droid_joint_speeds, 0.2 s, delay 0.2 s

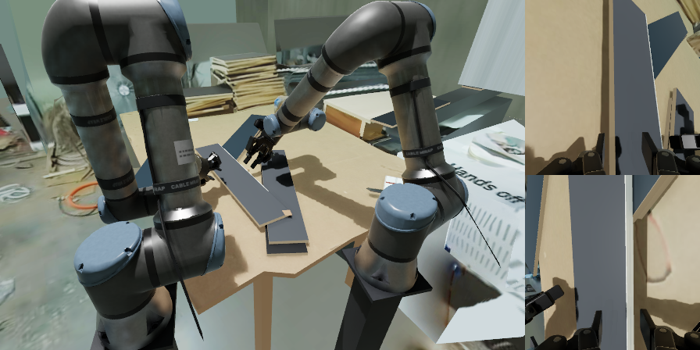R joints -69 -119 -109 -39 135 4, 520 -44 58, -22 67 -71, 21 -68 -71, 40. L joints -82 -115 -152 41 59 -36, 468 95 63, 67 -43 -61, 21 -67 71, 40. Camera -401 111 584, 83 -18 -53, -22 -98 0

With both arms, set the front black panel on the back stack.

[0.07, -0.07, -0.04, 0.18, 0.00, 0.10, 0.54, -0.15, -0.23, 0.09, 0.19, 0.10, -0.12, 0.55]
